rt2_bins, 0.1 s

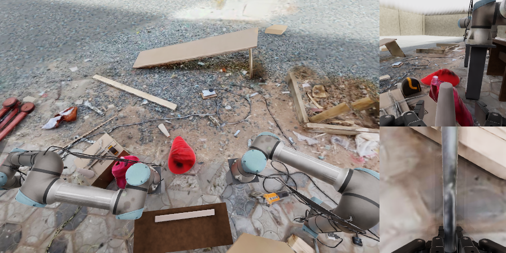R -374 -774 113, -18 6 -98, 29 96 1, 18. L 112 859 384, 16 -95 -28, -98 -17 3, 74. Camera -194 35 1471, 46 -3 -89, -10 -99 -2

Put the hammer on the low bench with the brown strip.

0 128 128 138 128 128 128 255 128 128 128 128 128 128 39
